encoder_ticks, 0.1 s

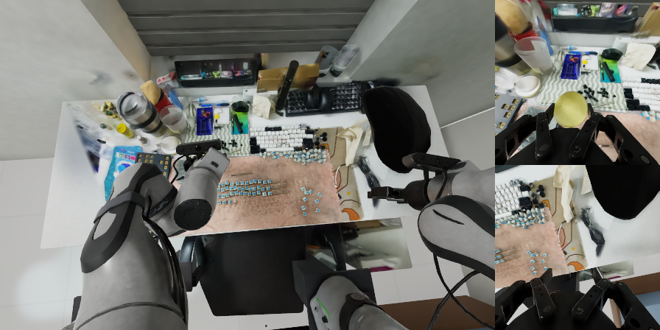R joints -12 -14 -16 -166 -8 152 -8, 309 -513 159, 0 0 -100, -24 -97 0, 88. L joints 94 -47 -135 -135 6 191 -68, 506 40 67, 58 3 -82, 6 -100 0, 71. Camera 320 -65 714, 21 -5 -98, -7 -100 4
1907,1890,1866,160,1953,3781,1960,88,3120,1513,516,518,2120,4221,1280,71

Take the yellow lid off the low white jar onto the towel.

1907,1890,1866,160,1953,3781,1960,88,3092,1517,514,526,2137,4237,1304,31
